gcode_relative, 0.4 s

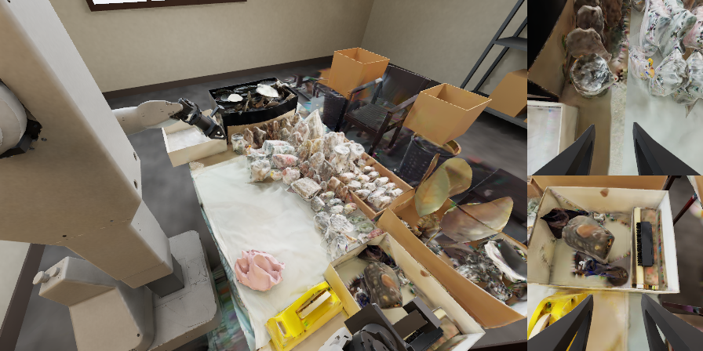R 554 -555 192, 66 4 -75, 7 -100 0, 49. L 442 297 154, 63 -1 -78, 8 -99 8, 39. Camera 298 -517 721, 28 64 -72, 92 -40 0

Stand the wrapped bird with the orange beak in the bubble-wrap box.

T1 G91 G1 X0.0 Y0.0 Z0.0 A0.0 B0.0 C0.0 S49.2
T2 G91 G1 X28.9 Y-29.2 Z-2.9 A-2.0 B0.5 C4.9 S35.9
